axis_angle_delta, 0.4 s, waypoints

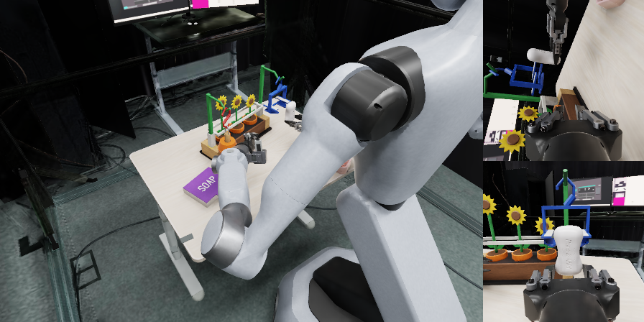R 499 -128 112, 96 22 -19, 23 -97 0, 50. L 486 49 106, 57 -75 -34, -35 15 -92, 21. Camera -252 611 825, 62 -41 -67, -56 -83 -1

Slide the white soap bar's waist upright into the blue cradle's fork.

right position: 0.5 0.7 -0.1; rotation: 0.24 -0.88 0.41 1.2; gripper: 1.0
left position: 0.0 0.0 0.0; rotation: -0.74 -0.25 0.62 0.1; gripper: 2.2
